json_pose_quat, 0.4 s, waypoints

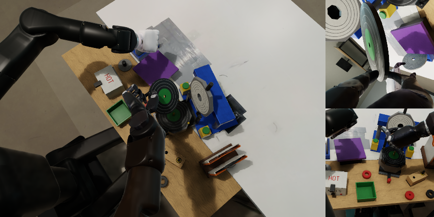R 493 43 252, 75 33 -57, -65 51 -56, 8, tips -19 92 178, -20 122 189, -27 87 128, -44 92 126, -64 97 121. L 578 260 140, -5 58 -81, 84 -41 -35, 45, tips -2 96 165, -4 162 168, 13 111 115, 30 104 112, 46 110 111. Camera 399 -187 917, 13 24 -96, 85 -52 -1
{"right": {"position": [0.493, 0.043, 0.252], "rotation": [0.456, -0.489, 0.739, -0.076], "gripper": 0.008, "thumb": [-0.019, 0.092, 0.178], "index": [-0.020, 0.122, 0.189], "middle": [-0.027, 0.087, 0.128], "ring": [-0.044, 0.092, 0.126], "little": [-0.064, 0.097, 0.121]}, "left": {"position": [0.578, 0.260, 0.140], "rotation": [0.278, -0.830, -0.467, -0.124], "gripper": 0.045, "thumb": [-0.002, 0.096, 0.165], "index": [-0.004, 0.162, 0.168], "middle": [0.013, 0.111, 0.115], "ring": [0.030, 0.104, 0.112], "little": [0.046, 0.110, 0.111]}}

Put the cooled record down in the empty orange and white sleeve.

{"right": {"position": [0.523, -0.067, 0.279], "rotation": [0.420, -0.299, 0.857, -0.005], "gripper": 0.000}, "left": {"rotation": [0.278, -0.830, -0.467, -0.125], "gripper": 0.050}}
